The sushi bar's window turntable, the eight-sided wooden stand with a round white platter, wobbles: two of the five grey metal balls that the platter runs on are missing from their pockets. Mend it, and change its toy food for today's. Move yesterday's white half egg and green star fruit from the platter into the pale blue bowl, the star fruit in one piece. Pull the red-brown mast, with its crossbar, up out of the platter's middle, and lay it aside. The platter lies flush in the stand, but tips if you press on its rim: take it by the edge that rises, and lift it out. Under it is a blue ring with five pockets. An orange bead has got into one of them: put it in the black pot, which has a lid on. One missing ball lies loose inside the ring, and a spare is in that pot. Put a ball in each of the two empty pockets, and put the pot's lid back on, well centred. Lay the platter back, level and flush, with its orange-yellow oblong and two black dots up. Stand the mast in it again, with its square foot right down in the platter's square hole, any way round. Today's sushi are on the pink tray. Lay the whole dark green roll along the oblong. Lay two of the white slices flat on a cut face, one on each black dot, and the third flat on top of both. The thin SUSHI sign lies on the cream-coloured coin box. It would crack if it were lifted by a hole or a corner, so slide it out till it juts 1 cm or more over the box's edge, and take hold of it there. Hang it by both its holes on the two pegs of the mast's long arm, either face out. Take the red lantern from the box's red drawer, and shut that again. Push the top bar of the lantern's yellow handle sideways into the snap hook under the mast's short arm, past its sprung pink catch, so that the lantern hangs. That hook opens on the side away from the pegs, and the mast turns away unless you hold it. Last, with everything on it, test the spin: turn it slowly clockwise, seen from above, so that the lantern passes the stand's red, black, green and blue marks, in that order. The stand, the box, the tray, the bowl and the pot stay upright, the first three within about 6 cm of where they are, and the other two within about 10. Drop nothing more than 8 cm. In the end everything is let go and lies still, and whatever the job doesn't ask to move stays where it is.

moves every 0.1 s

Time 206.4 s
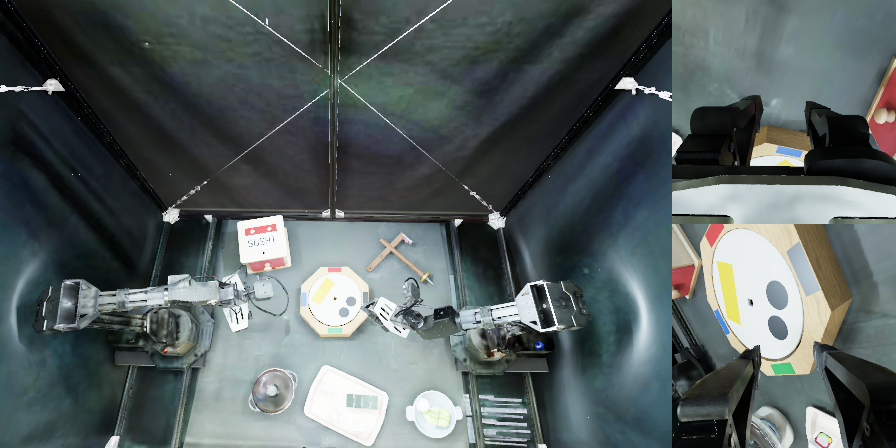C564 R527786317443574537563568462041 L440774316519598505471500596035

R516498520505483505500 L497509499499500504500
R519503527505479503500 L496509499499500504500
R521506531504479501500 L497509499499500504500
R521507530503480501500 L496508499500500503500
R519508526502483501500 L497508499500500503500
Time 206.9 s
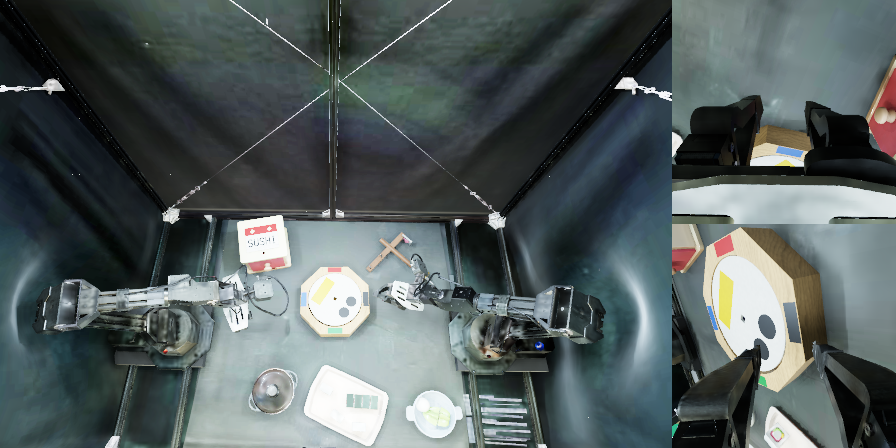C564 R537788330433570524570571488041 L440774316519598505471501596035

R516505527497487502500 L496509499500500504500
R516506529493489501500 L496509499499500504500
R516507528493489499500 L497509499499500503500
R514504527493486496500 L497509499499500504500
R512503525492483493500 L497509499500500504500
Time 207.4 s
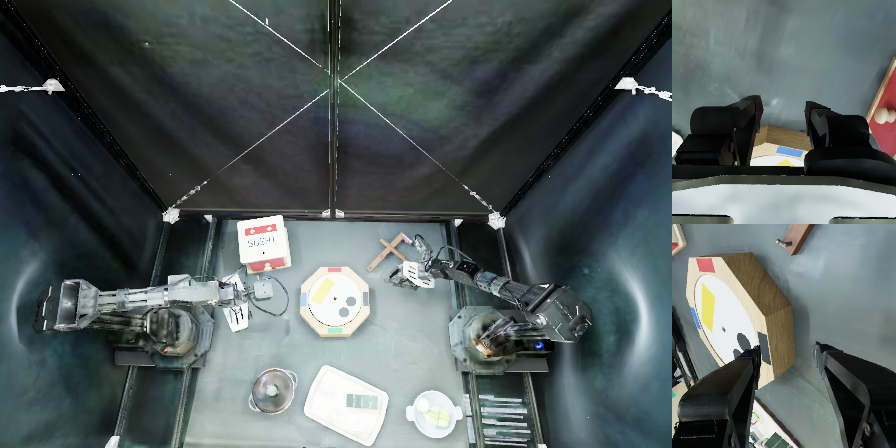C564 R546791342432574506573568495041 L440774316519598505471501596035

R512503524492481490500 L496509499500500504500
R512503523493481489500 L497508499499500503500
R510502521496481488500 L497509499499500503500
R509502519497481488500 L497509499499499503500
R507501516498481487500 L496509499500500504500
